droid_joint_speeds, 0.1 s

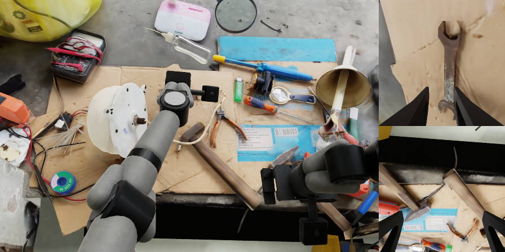R joints -21 82 -19 -142 -22 -47 -83, 312 -177 190, 2 0 -100, 1 100 0, 89. L joints -42 -10 -33 -35 -56 16 -40, 652 31 33, 49 -6 -87, -86 11 -49, 28. Camera 165 77 844, 42 -8 -90, -6 -100 6

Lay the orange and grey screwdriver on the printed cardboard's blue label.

[0.03, -0.02, 0.02, 0.08, -0.04, 0.40, 0.04, 0.49, -0.18, 0.13, -0.53, -0.07, 0.60, 0.14, 0.03, 0.68]
